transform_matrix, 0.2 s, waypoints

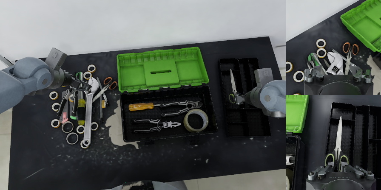R 383 -428 73, 25 0 -97, 2 -100 0, 17. L 509 186 103, 23 -28 -93, -60 -79 9, 75. Camera 145 -18 1014, 30 -3 -95, -11 -99 0
right matrix: 0.967 0.017 0.254 0.383 0.017 -1.000 0.005 -0.428 0.254 0.000 -0.967 0.073; gripper: 0.017
left matrix: 0.766 -0.602 0.225 0.509 -0.542 -0.793 -0.277 0.186 0.346 0.090 -0.934 0.103; gripper: 0.075

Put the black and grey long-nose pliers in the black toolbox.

right matrix: 0.967 0.018 0.253 0.383 0.018 -1.000 0.004 -0.428 0.253 0.001 -0.967 0.073; gripper: 0.000
left matrix: 0.901 -0.374 0.220 0.486 -0.306 -0.907 -0.290 0.259 0.308 0.194 -0.932 0.095
